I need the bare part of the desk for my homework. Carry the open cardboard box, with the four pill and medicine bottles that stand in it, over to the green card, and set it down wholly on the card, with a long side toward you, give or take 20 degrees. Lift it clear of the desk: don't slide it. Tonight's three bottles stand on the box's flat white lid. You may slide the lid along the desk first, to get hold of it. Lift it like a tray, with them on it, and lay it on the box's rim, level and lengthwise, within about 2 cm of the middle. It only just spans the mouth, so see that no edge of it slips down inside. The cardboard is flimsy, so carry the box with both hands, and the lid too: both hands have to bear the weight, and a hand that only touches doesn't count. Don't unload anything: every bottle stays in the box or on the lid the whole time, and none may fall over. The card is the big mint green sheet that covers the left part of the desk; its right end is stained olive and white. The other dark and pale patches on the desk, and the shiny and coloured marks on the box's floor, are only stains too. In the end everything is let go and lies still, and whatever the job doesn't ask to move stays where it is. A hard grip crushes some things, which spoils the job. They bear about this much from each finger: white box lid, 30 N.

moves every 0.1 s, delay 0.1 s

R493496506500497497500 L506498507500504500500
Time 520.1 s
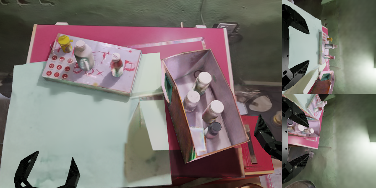C568 R585656307475528593597502526095e579676182 L448688286517524595598500482095e430637146

R485491513500495494500 L512495513499508500500
R473483524501491490494 L520488525500514500493e449520524
R464476531502487487494e556487548 L526485533500519499493e439529537
R458472535502484483490e566476563 L534482540500522500488
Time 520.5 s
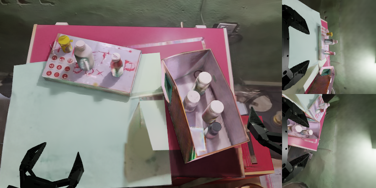C568 R576652315468531589593492536092e592673195 L456687294535527590593496465091e417645156

R458473536501482481493 L537478544500521501491
R459477527500481480490 L540474545501518501489
R464483518498482480492 L541473544501516501492
R470493505495482480488 L544474542500513501489
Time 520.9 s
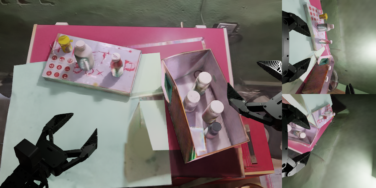C568 R559646326456544578576471559081e614658218 L473681308557531576581493441079e403662182

R475498498494483480491e537432538 L544474543500511501492
R481506489492484480487e531430527 L546473541500511500489
R488510484491485479491 L545474540499509501492e512517592
R490513479491485480487 L547475540499508501489
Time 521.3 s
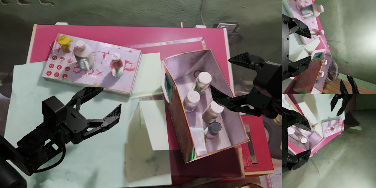C568 R549650321453566559549464579067e626635232 L491675323567535565572491431067e404673216

R492514476491485481491 L548475540499509501492
R496516474491485481488e501460519 L549479539498510501489
R497516473492484481492 L549481539498511501493
R504518472492484481491 L550488537497513502491
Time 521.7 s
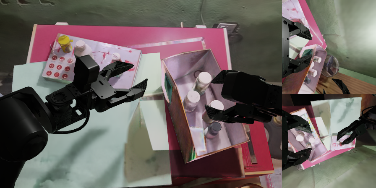C568 R547658309463585536521469593054e628619239 L511668337575539554562489422055e415671247

R508520470492483481494 L549493537496514504494
R519524468492484481495 L547503534495517506494
R528527465492484481500 L545511533495520507500
R534528466492485483500 L537519529496519508500
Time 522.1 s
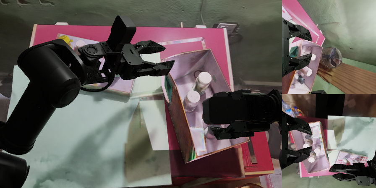C568 R553668296481597517490480598048e628612239 L530670350583547530541486410048e426658270

R535527467492486485500 L531521524497518508500
R528521475494491489500 L522517517497513506500
R520515481496494492500 L515512514498509504500
R510507491498496496500 L507505508499504502500
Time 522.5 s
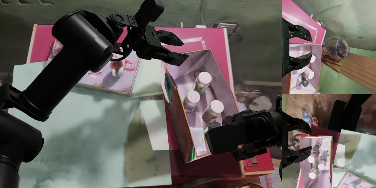C568 R563676286494600508474491596048e631611233 L540677356583554512524484404048e436645282

R503502496 L501502504
hold
hold
hold
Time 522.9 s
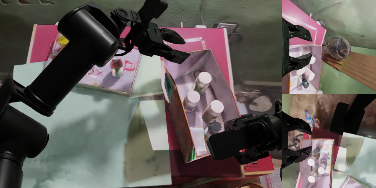C568 R565677285496600506471493596048e631611231 L541678357583555510522484404048e439642284

hold
R500507500 L505507501
R500515499 L509514502
R501522498499501500487 L511521502500500500487
R501524497499501500487 L510525501500500500487
R500522498499500500478 L508524500499500500478
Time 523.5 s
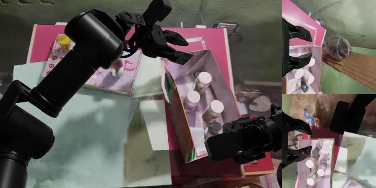C568 R565684285496600507472492596039e631612231 L545684358583555510522485404039e443643283

R500520497499500499484 L506521500499500500484e507500501
R500513498499500500479 L503513500499500500479e502497502
R499507498499500500485 L499507501500500501485
R501503500500500500485 L498501502501500501485
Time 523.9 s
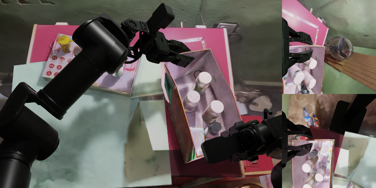C568 R565689284496600506472493596016e631614232 L546690358583555510522484404016e445644283

R500503499500500500491 L500501500500500500491
R500501499500500500494 L500500498500501500494
R500499501 L501499498
R499493502 L501494498
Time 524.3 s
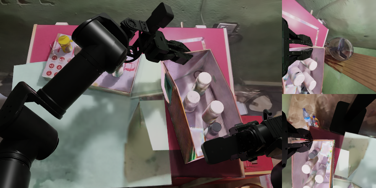C568 R565690284496600505472494596005e631614231 L546690359583555510522485404009e444643284

R499488502 L501488498
R500480504 L502479499e493487505
R500475505502500500506 L502473501e492485506
R500476506 L501474501
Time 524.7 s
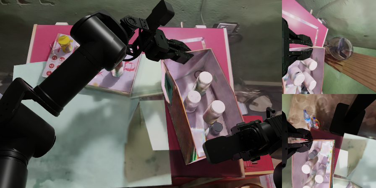C568 R565684283496600504472495596005e631613231 L546684358582556509522484404009e443641285

R500480505 L502477501
R500488505 L502485501
R500494505 L501491501
R499497504 L501495500
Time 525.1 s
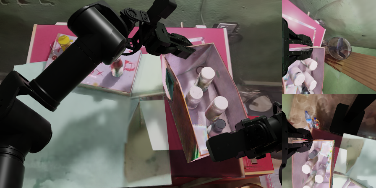C568 R565679283496600505471495596005e631611231 L546680359582556510522484404009e442638286

R499497504 L502496500
R500497504 L502496500
R500498504 L502496500
R500498503 L502496499
R500499502 L502497499
R500499502 L502497499
R500499502 L502498499
R500499502 L502498499
R501497501 L499496497500499499492
R501495501501498500500 L496495496500497499492
R503494499500494500500 L489496492499495500492
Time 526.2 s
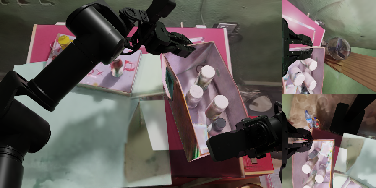C568 R565678284496600506470493595005e632611229 L545678359582555512524485404009e439639285

R505495498500491500500 L485497489499492500492
R507495499500489500500 L477497485500489499492
R507495499500487500500 L471497481500487499492
R506495500500486500500 L466498477500485500492
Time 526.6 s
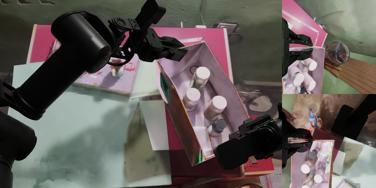C568 R566676283496600505457493590005e633609225 L537676355580556523537484408010e431645281

R505495501500485500500 L465497474500484500492
R502497502500485500500 L464499473500485499491
R499499503500485500500 L464501473500486499491
R496500504500486500500 L464503473499486499491
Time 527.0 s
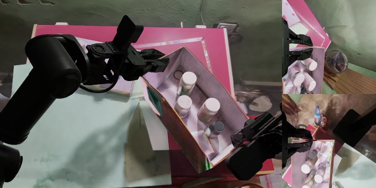C568 R567675283495600504437493578005e633608221 L522675346572555541557485419010e420656270

R494501504500486500500 L464504473499486499492
R490501505500486500500 L464504473499486499492e479517464
R488501505499486500500 L464504473499487500492e474511464
R484501505499487501500 L464504475500488500492
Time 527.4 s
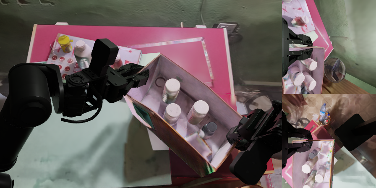C568 R564675285494600503421493561005e632609226 L505674336561555557574485435009e412666254

R481501505499488501500 L464504475500488500492
R478501505499488500500 L463504475499488500492
R476501506500488500500 L463504476499489500492
R474501506500488500500 L462504478499490500492
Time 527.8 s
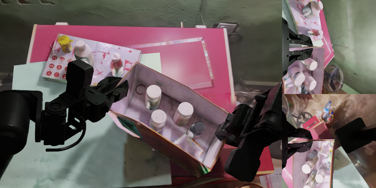C568 R558675288493600502413493549005e630611234 L491674328552555566583485447009e405669241

R472501505499489500500 L462504478499490500492
R470501505499490500500 L462504480499491500492
R468500505499490501500 L462503481499491500492e480490458
R467500504500491501500 L462503482499492500492e483489458
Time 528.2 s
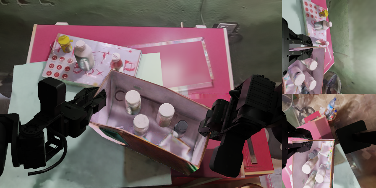C568 R546675291493600501406493535005e624613248 L473675321541555573591484461009e397668223

R466501504500492500500 L462504483499493501492
R465501504499493500500 L462504485499493501492
R464501504499493500500 L462504486499494500492
R463500503499494500500 L462503488499495500492
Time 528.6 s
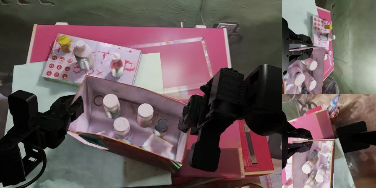C568 R533675294493600500404493525005e616615260 L458675316534555577594484470009e393664208

R462501503500494500500e472495528 L462503489499495500492
R462501503500495500500e471492527 L462503491500495501492
R462499503500495500500 L463502492500496500492
R462501502499496500500 L463504493499497500492e502492476
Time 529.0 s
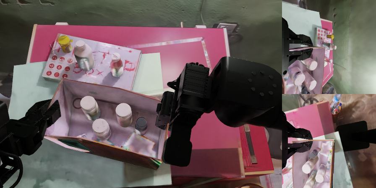C568 R520675296493600500402493520005e606614269 L444675314529554579596485475009e394663197

R461504501499496500500 L463507494499497500492e501491478
R464510501 L465512495
R466513501e470496516 L468515496499498500492
R472518499499498500500e476496512 L475519497
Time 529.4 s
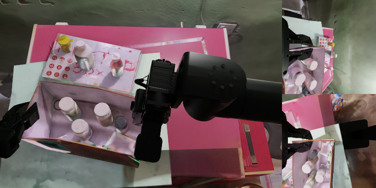C568 R504678298493600499402493516005e593615278 L428678312526555580597485479009e396661188

R478519500 L481521498
R486519498 L489522498
R491520497 L494522497
R496517497 L499519497
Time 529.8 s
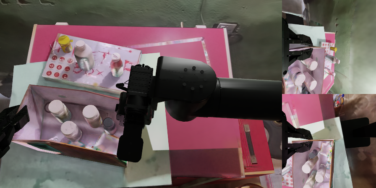C568 R498685299493600500401493514005e587615281 L421685313525554580597485479009e397660183

R498515497 L501516497
R499511498 L503512498
R500509498 L503509498
R500506498 L503506499
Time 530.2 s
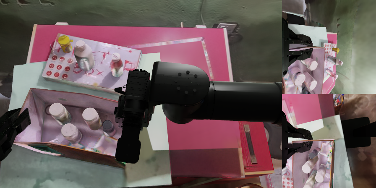C568 R498689299493600500401493515005e586617281 L421689312525555580597485480009e398659181

R500504497 L503504499
R499502498 L503502499
R499502498 L503502499
R499502498 L503502499
R499502497 L503502499
R499502497 L503502499
R499502497 L503502499
R499501497500500500521 L503501499499500500517
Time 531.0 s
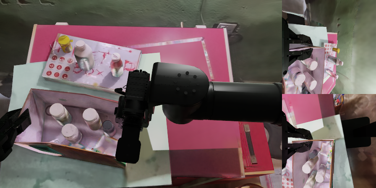C568 R498689299493600500401493515005e586617281 L421689312525555580597485480009e398659181

R499500497500500500521 L503500499499500500517
R501489495499499500523 L501495499500501500518
R504478496499500500513 L496490499500500501510
R507470505497506504516 L493482499500499501511
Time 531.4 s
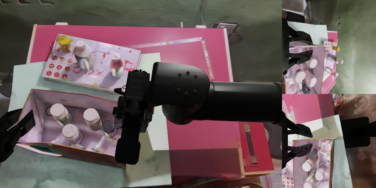C568 R497685298492600499401493514030e588616280 L423687311528555579596483478027e398659182

R510469511494512507512 L491476501500498501508
R513481522491519510511 L487473511505499500507
R514493528489523513506 L484473520510500498500
R516502528488525513506 L482484528513500495500
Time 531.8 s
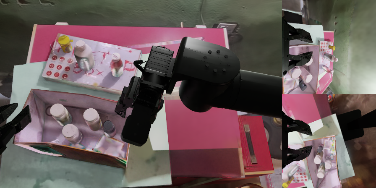C568 R499676303479597493407482533042e594615278 L422678314530551581595482476036e397660184

R516504526487525513500 L482492534515500493500
R513504524487525513500 L486500533514503493491
R513505523487526512500 L486502532514506495491
R510505519487526512500 L487505528513510498488
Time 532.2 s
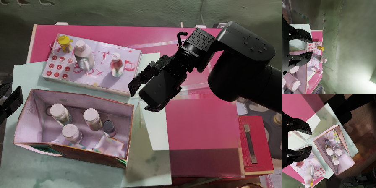C568 R504675315456589490430473567046e603620271 L417673327538528588592479467033e398663187

R509506517488526512500 L488508525511512501492
R509507515488525511500 L488508522510512503490
R508507513487525511500 L489508520510512504493
R506507512487525510500e508520486 L489509518509513505491
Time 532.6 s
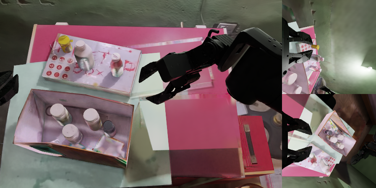C568 R506676323437578497466476591047e608625265 L415674335555513582583488446021e395665197

R505508511487525510500e506522486 L490509517508513506493
R501509509486525511500 L491510520506513507492
R502511509486524510500 L493512522505513508494
R500512508486524509500 L495515527501513510495
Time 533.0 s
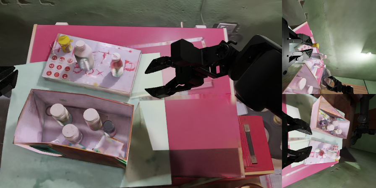C568 R508677331426566513510492599047e611633260 L413679342573510568568503426010e392664216

R498514508486524509500 L498518531498511511500
R494517506485524509500 L501517533494507512500
R493520506484524508500 L504519533489504512500
R490523505484523508500 L506518529488502512500
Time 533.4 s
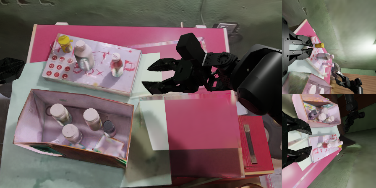C568 R507682337426561529545513588047e608643257 L415689352578529555556506417005e391660234

R487525504483523508500e474541493 L506517528488500512500
R485528501483522507500e469543492 L505515523489499510500
R482526500484521508500 L504510520491499508500
R486522499487515506500 L501508516494499506500
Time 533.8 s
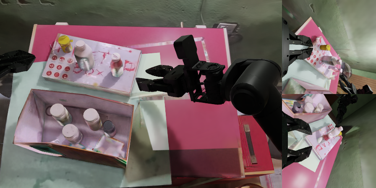C568 R504690340432561540567532567047e600654256 L418695360574546549555501416005e392655245

R489517498490510505500 L502506513496500505500
R494508498495505503500 L499504507498499503500
R496504496 L498500504
R498502497 L496501502
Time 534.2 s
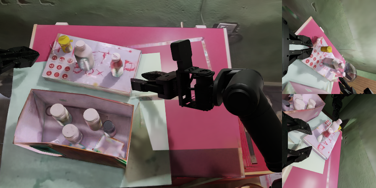C568 R501695341434562543573542553047e594661254 L420697363572553546554500416005e393653250

R498502497 L496502502
R498502496 L496502502
R498501497 L497501501
R499501498 L498500501
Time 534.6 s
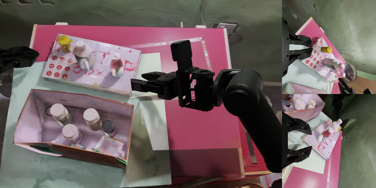C568 R501695341433562542573543553047e594661254 L419697364571553546555500416005e393653250

hold
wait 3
R497509500 L501510500
R495519501 L502519500
R494525500 L505525499
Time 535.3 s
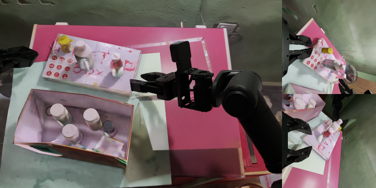C568 R500698341433561542573542554047e593662253 L419700364570553547555501417005e394654250

R495525500 L505525499
R494521500 L505521499
R493518499 L507516499
R492511500 L509510499
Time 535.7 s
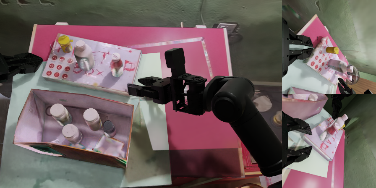C568 R497706341433561542573543554047e591664252 L420708364570553547555501417005e397656251

R492507500 L511507498
R491502500 L512505497
R491501500 L513503497
R491500499 L513502497
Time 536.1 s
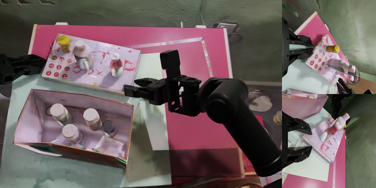C568 R495707342434561543573542553048e589664253 L422710364569553548556501417005e397657250

R488499498 L516501496
R487497496 L519501495499503498500
R485494494 L521500495499504498500
R485490494 L521496495500504498500
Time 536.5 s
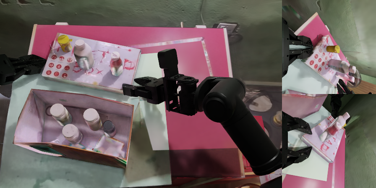C568 R494708343436563544575541552050e588665253 L422710364568555549558501418003e397658249

R485485494 L521492496500504498500
R485479494500498503500e491502504 L520486496500504497500
R484473495500497503490e490501505 L519480497500504497500
R482470495500497504509 L517479496501504497500
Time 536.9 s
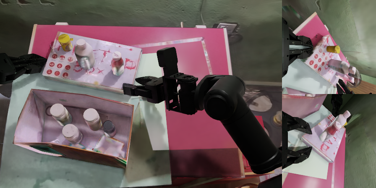C568 R495705342437565543576540551050e587665254 L423706364567555549558501419003e395657248

R482470496501497505500 L517480496501504497500
R482476496501497505500 L518489496500504497500
R484483495501497504500 L518495496500504497500
R484487495500497504500 L518497496500504497500
